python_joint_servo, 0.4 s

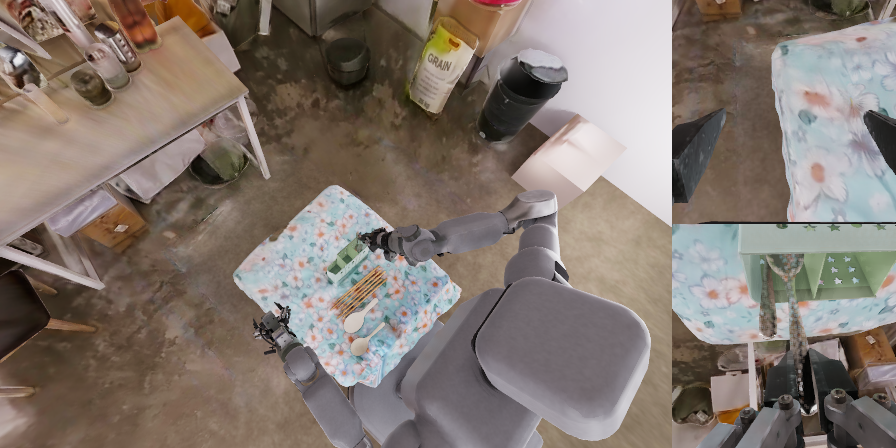R joints -43 31 -20 124 -89 24 -58, 448 -191 225, 64 7 -77, -7 100 4, 12. L joints 68 -72 -21 -101 -14 34 -2, 535 228 151, 80 -9 -59, -14 -99 -4, 88. Camera 216 200 1392, 26 -29 -92, -74 -67 0
right.servo_j([-0.758, 0.544, -0.343, 2.165, -1.550, 0.411, -1.008])
right.gripper.move(0.012)
left.servo_j([1.194, -1.255, -0.373, -1.769, -0.240, 0.597, -0.041])
left.gripper.move(0.088)

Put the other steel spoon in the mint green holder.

right.servo_j([-0.785, 0.577, -0.383, 2.099, -1.621, 0.376, -0.959])
right.gripper.move(0.000)
